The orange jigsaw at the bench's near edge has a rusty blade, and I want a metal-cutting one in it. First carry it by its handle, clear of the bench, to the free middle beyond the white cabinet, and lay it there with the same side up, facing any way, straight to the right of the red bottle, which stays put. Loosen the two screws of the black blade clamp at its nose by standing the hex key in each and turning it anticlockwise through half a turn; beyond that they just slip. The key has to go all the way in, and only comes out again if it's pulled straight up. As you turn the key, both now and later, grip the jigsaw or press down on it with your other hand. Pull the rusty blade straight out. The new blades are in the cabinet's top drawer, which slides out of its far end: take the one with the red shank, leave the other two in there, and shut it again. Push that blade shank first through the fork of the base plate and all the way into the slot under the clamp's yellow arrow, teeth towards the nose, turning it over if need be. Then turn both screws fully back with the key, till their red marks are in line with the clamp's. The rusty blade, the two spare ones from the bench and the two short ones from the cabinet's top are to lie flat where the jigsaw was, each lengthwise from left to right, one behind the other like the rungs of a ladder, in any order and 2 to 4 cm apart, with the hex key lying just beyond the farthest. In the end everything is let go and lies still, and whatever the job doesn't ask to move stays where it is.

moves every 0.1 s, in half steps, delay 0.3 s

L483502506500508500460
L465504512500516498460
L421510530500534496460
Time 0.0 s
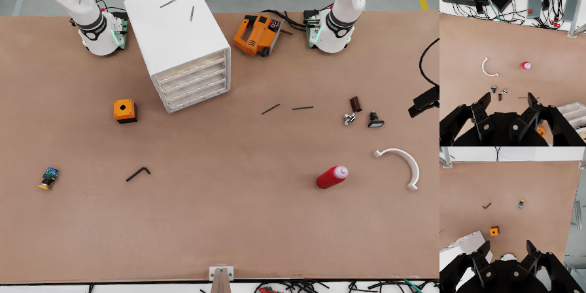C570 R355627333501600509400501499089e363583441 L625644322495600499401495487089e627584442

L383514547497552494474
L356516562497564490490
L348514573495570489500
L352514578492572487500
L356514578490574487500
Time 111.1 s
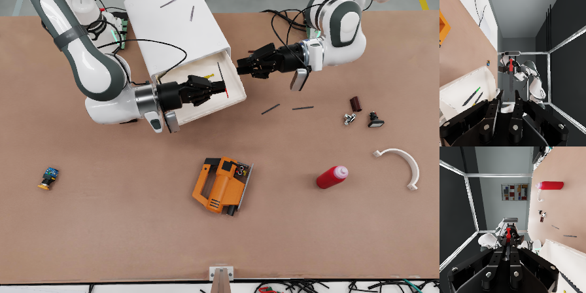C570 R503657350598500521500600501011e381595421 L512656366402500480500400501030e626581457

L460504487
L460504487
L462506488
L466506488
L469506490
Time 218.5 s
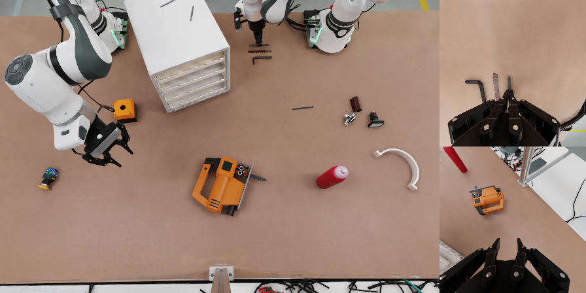C570 R427691308530593477440500420045e372589428 L546750466521598501497500600006e595587459

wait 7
L500494500
L500490500
L502468498
L503448496
L506432467
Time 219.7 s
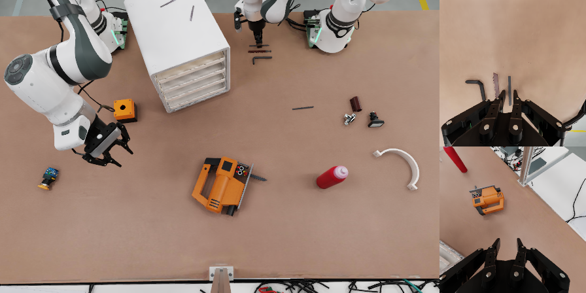C570 R427691308530593477440500420045e372589428 L545750466521598501497500600023e596587459

L508422435500502500500
L514430387500500502500
L521442354
L534458335502498502500
L542468332504496502500
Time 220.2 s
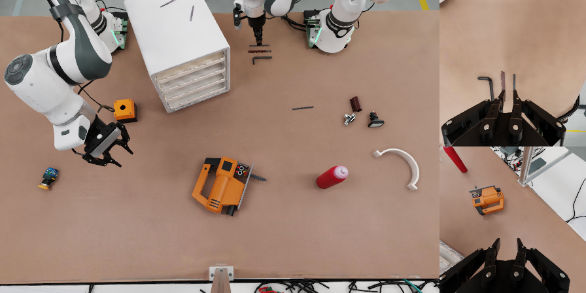C570 R427691307530593477440500420045e372589428 L544740459520598500495501600023e604584463

L556478334
L567482337504498498500
L580484343
L588486348502500496500
L597488355
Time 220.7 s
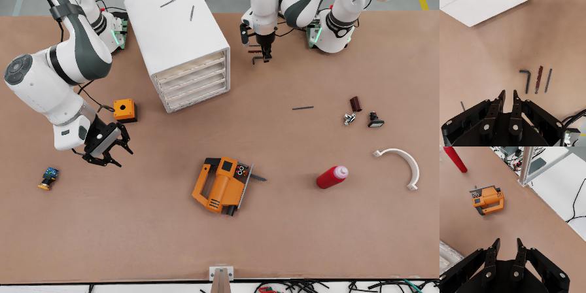C570 R427691307530593477440500420045e372589428 L551733427517599501491501600023e613581462

L606490360503500494500
L615496367503500494500
L622500374503500494500
L612516394505502493500
L598534412505502493500
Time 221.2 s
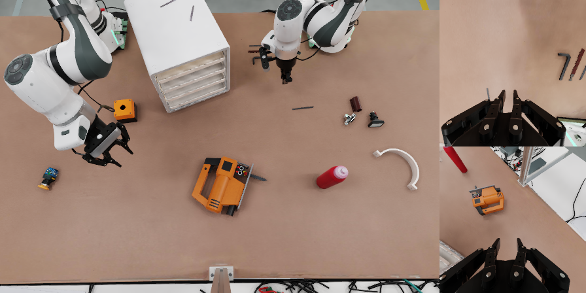C570 R427691307530593477440500420045e372589428 L570732400518598501488501599023e617581458

L559546440505504495500
L529558460506504497500
L507550475506506497500
L500540480506506497500
L500526480504504498500
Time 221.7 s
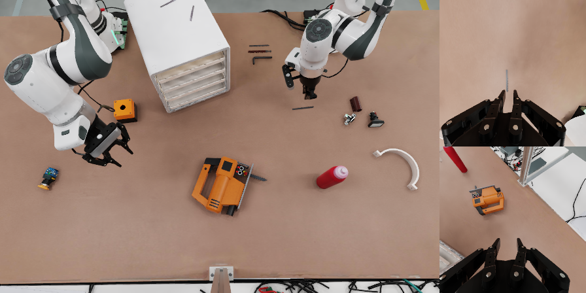C570 R427691308530593477440500420045e372589428 L588733387520598501486502599023e619582453

L502518480
L502516482
L504516481
L502516486
L503514488
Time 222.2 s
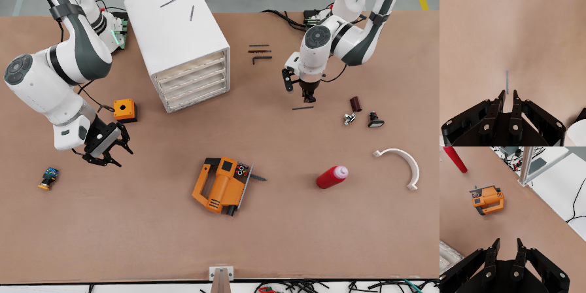C570 R427691308530593477440500420045e372589428 L587736386520598502487501599023e617583449

L501510494
L502504496
hold
L500494502
L500494502
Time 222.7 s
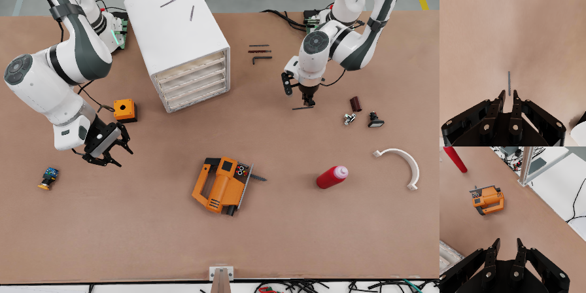C570 R427691308530593477440500420045e372589428 L587739384521598503487500599023e615584446

L500494504
L500494504
L500494504
L500494504
L500494504
L500494504
L500494504
L503496506
L503498506
L503500508
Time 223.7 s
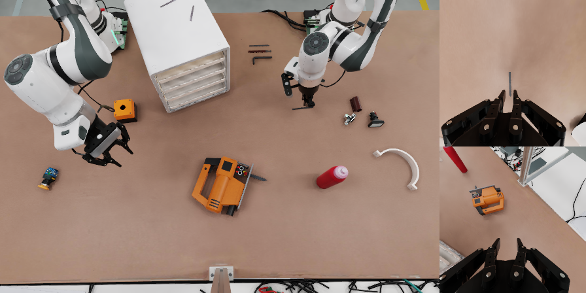C570 R427691308530593477440500420045e372589428 L587739383521598503488500599023e615584445

L503500506
hold
L502508500
L502516498
L505536495
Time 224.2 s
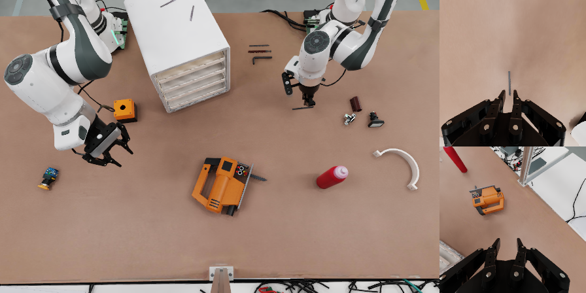C570 R427691308530593477440500420045e372589428 L588738384521598503488500599023e616584446

L507550493
L507552491500500500500
L505556491
L501556490
L499550490
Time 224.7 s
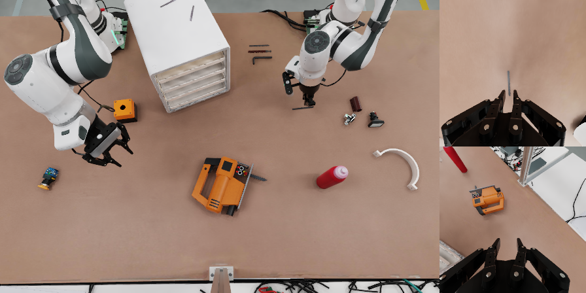C570 R427691308530593477440500420045e372589428 L589741384520598502490500600023e615584445

L497546488
L496542486
L496534484
L494534485
L494532483
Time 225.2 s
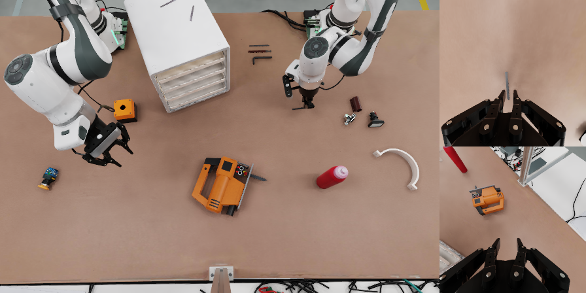C570 R427691308530593477440500420045e372589428 L590746385520598502491499600023e613586440

L494534483
L494534483
L494534483
L494532485
L494528485
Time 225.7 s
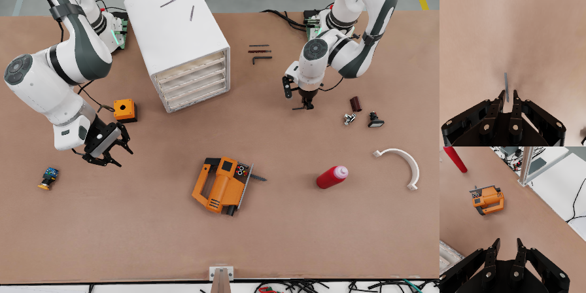C570 R427691308530593477440500420045e372589428 L590748385520598502491500600023e612587438

L492526485
L492522483
L492522483
L494520487
L495518493
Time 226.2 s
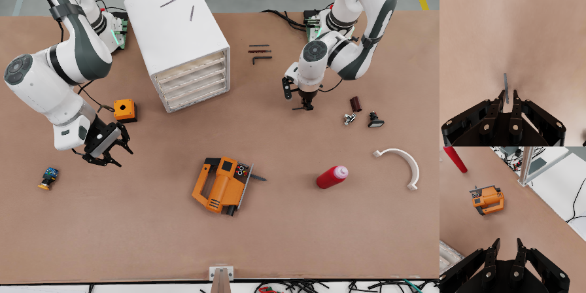C570 R427691308530593477440500420045e372589428 L590750385520598502491500600023e611588436

L498512498
L498510502
L500510504
L500510504
L500510504
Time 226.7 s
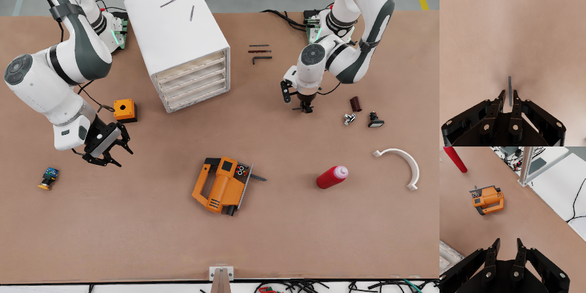C570 R427691308530593477440500420045e372589428 L589751383520598502489501599023e610589434

L500510504
L500510504
L500510504
L500510504
L500510504
L500510504502500500477
L500508504502500500477
L500506504502500500477
L501504506502500500492
L501504506502500500494
L501502506502500500494
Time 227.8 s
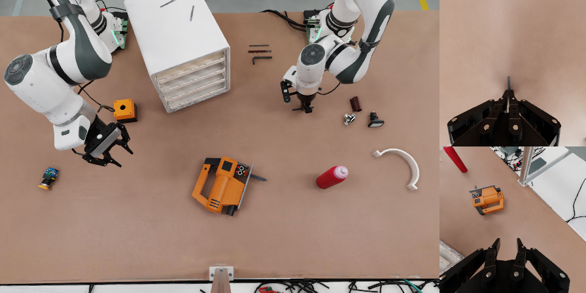C570 R427691307530593477440500420045e372589428 L589751383520598502489501599006e611589435

L501494506502500500494
L501484506
L501458506
L501434506
L503422506
L501414510
L502426514
L502444518
L505460522
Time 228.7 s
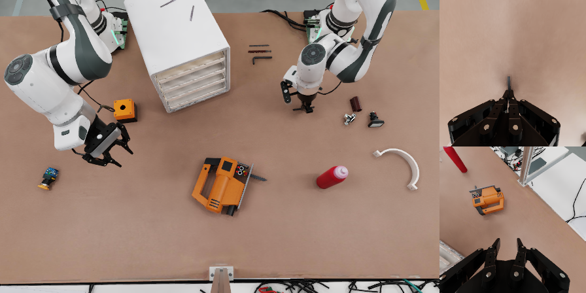C570 R427691307530593477440500420045e372589428 L589747381521598502487501599006e611588437

L505470526
L505472528
L505472528
L504472520
L503472510
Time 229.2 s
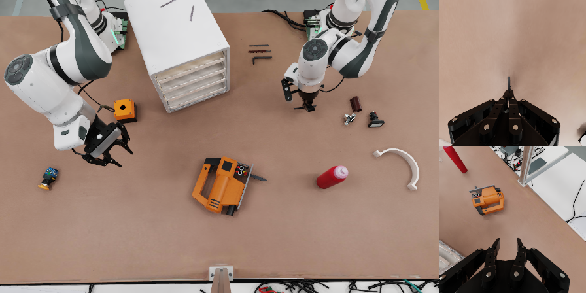C570 R427691307530593477440500420045e372589428 L589743381521598502487501599006e614586441

L502476500
L502484496
L501494494
L499502494
L498506496
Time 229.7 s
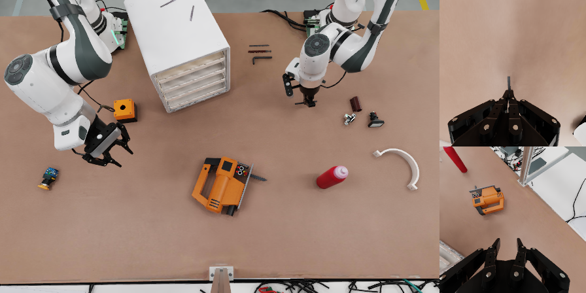C570 R427691307530593477440500420045e372589428 L589739384521598503489500599006e615584445

L498508496
L496508497
L498506496
L498506496
L498506496
L498506496
L498506496
L497504494
L495502493
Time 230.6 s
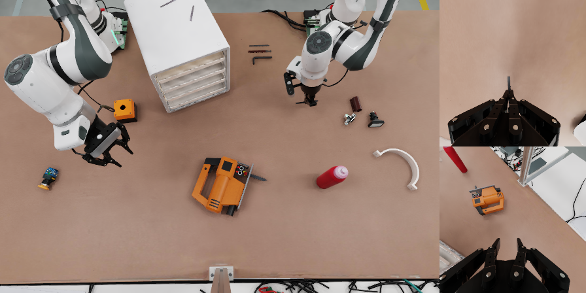C570 R427691307530593477440500420045e372589428 L590739384521598503489500599006e616584446

L495502493
L497500494
hold
hold
hold
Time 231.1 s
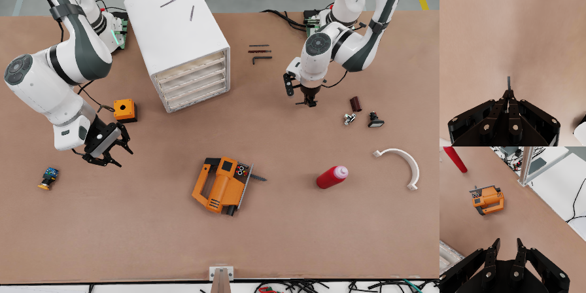C570 R427691307530593477440500420045e372589428 L589740383521598503489500599006e615584445

L485498512
L471496524
L434492550498502502494
L404486576
L384482603498502502494
L378478620
L389476634498500500494
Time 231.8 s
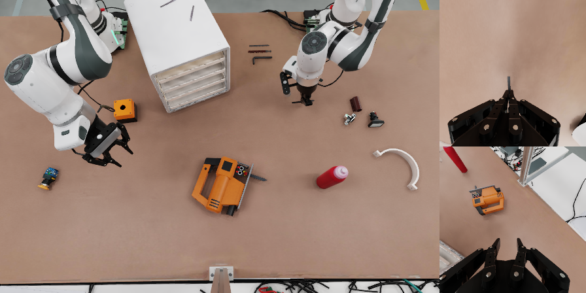C570 R427691307530593477440500420045e372589428 L582740387519598503490499600006e614584446

L402474641498500498494
L419474647496500498494
L432474651496500498494
L448478655496500497494
L461482658498502496494
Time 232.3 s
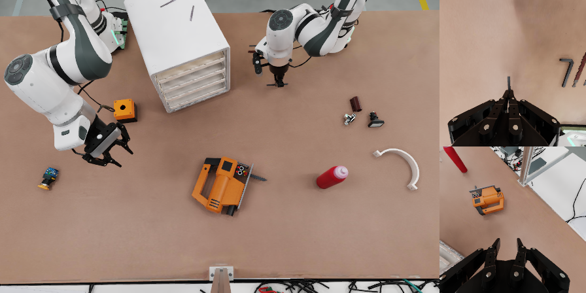C570 R427691307530593477440500420045e372589428 L556739411517599503493498600006e609584452

L475486660
L485490661495500495494
L499494661493500495494
L510496662493500495494
L521504653493502493494
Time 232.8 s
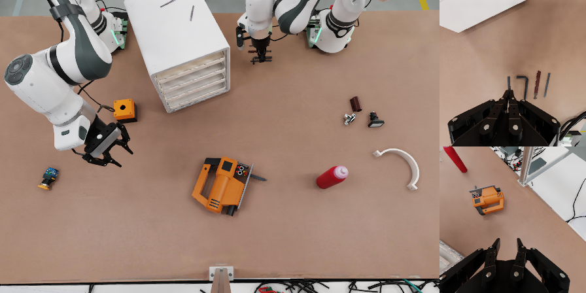C570 R427691307530593477440500420045e372589428 L543739441517598504496496600006e606583459

L527514642493502493494
L528532601493500495494
L524550568495498495494
L518556530
L513560510
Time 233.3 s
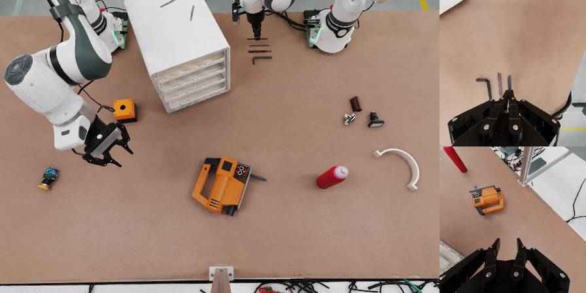C570 R427691307530593477440500420045e372589428 L543740471520598502498498600006e603584464

L510548501
L506534497
L502518498
L500506496
L500500496494500501494
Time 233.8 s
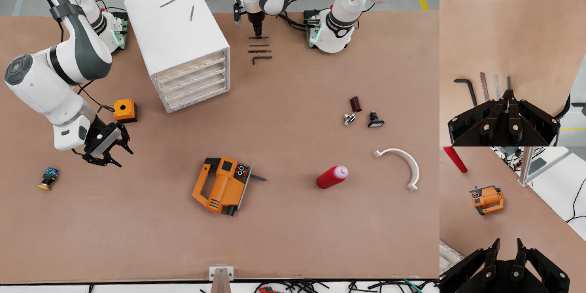C570 R427691307530593477440500420045e372589428 L545749475521598503497498600006e596586461

L501500494494500503494
L502500496
L503498496
L504498498
L505498495
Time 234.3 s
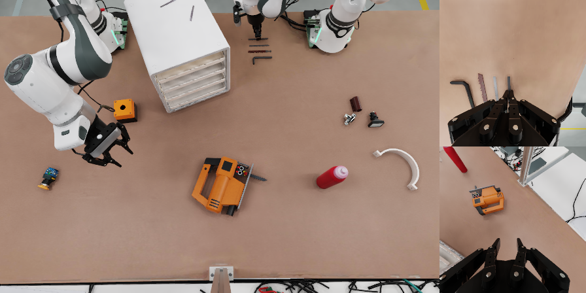C570 R427691307530593477440500420045e372589428 L545750475521598502497499600006e593588460

L503498496
L505498495
L506498497
L506498497
L504496498
L502496498
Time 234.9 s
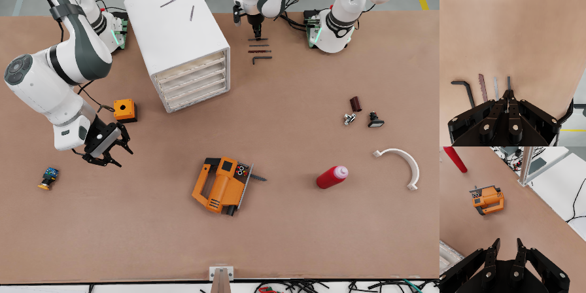C570 R427691307530593477440500420045e372589428 L545750475521598501497499600006e593588460

L500496498
L500496498
hold
hold
hold
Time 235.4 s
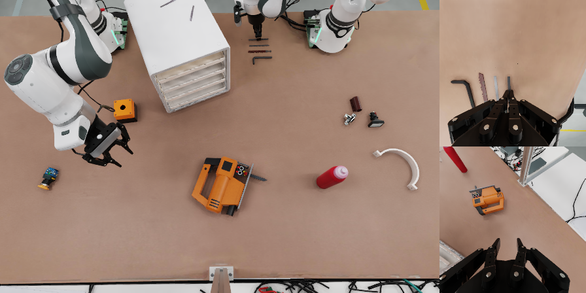C570 R427691307530593477440500420045e372589428 L545750475521598501497499600006e594587460

hold
hold
L500500502500500498517
L500500502500500498517
L500500502500500498517
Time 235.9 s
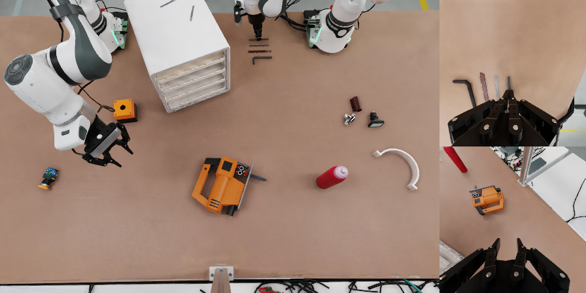C570 R427691307530593477440500420045e372589428 L545750474520598501497500600006e594587460

L500500502500500498508
hold
hold
hold
hold
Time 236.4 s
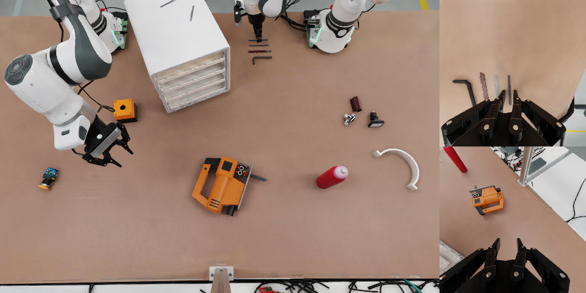C570 R427691307530593477440500420045e372589428 L545750474521598501497500600023e594587460

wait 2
L496500500
L496496500
L496494500
L496470500
L496444500500502502500
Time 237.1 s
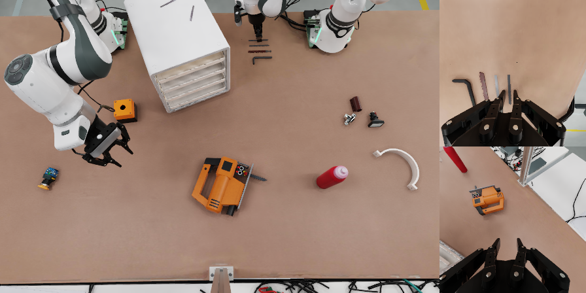C570 R427691307530593477440500420045e372589428 L546750474521598501497500600023e595587461

L481404496502514504500
L468372488503530508500
L447344478503546512500
L431330476506558515500
L421326479508566515500
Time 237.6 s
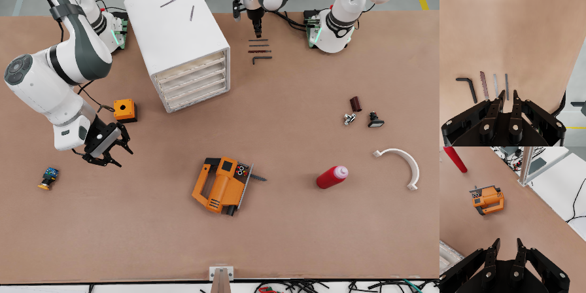C570 R427691307530593477440500420045e372589428 L543741476522598501501498600023e603584466

L418328486510572515500
L410336489510576513500
L404342490512580513500
L398350488511584511500
L391354483509588511500
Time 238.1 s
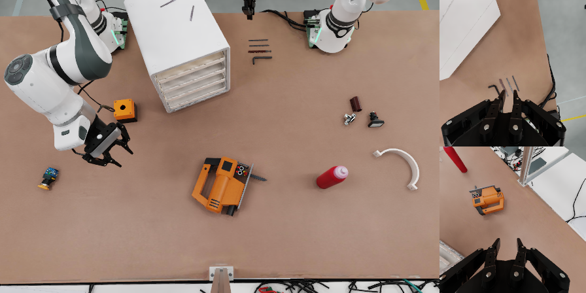C570 R427691307530593477440500420045e372589428 L529708472513599495541500591023e622581477

L384360476505594509500
L377364469501600508500
L365376464497606506500
L354390461495612507500
L342414459492616503500
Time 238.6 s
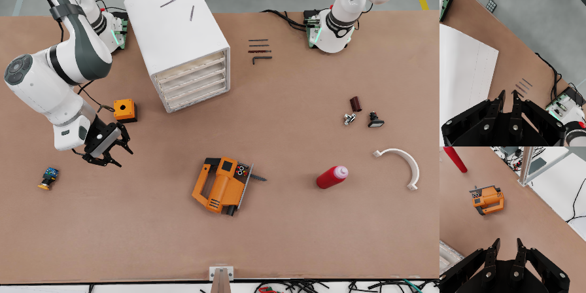C570 R427691307530593477440500420045e372589428 L510678470501600492583503555023e625581477

L337434453490618501500
L332458448486618498500
L330474444481620496500
L328498442477620495500
L326514441473620495500
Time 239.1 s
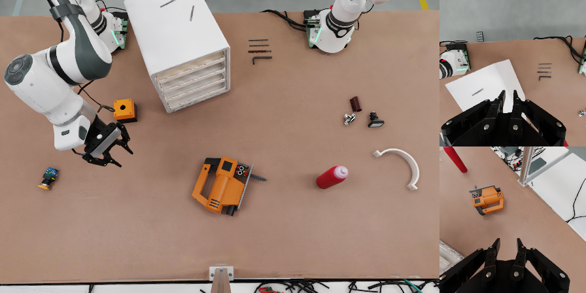C570 R427691307530593477440500420045e372589428 L486657464488598486598510486023e615581472

L342540445475604497500
L359560451480590498500
L401568466488562497500
L435566476494538499500
L460546483498522500500
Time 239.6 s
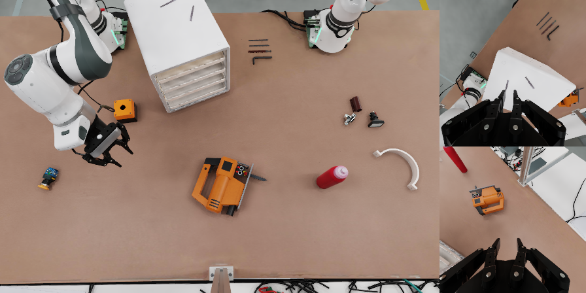C570 R427691307530593477440500420045e372589428 L461656455478596480566500425023e598585464

L472528485498514500500
L478518485498510500500
L480516484498508500500
L480518484500508500500
L482518484500508500500
